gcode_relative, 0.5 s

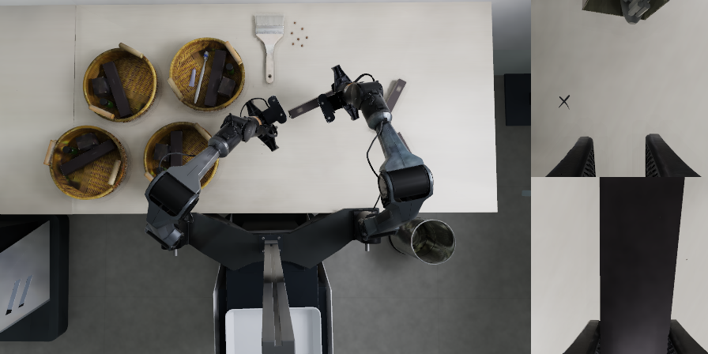R 405 -216 92, 29 13 -95, 86 39 32, 27. L 318 -12 68, 20 -40 -89, -89 -45 0, 24. Camera 110 2 1146, 4 1 -100, -3 -100 -1

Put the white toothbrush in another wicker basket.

T1 G91 G1 X-3.9 Y8.5 Z-0.2 A0.1 B0.0 C1.2 S23.9
T2 G91 G1 X1.3 Y-4.0 Z-6.3 A0.0 B0.0 C0.0 S23.6
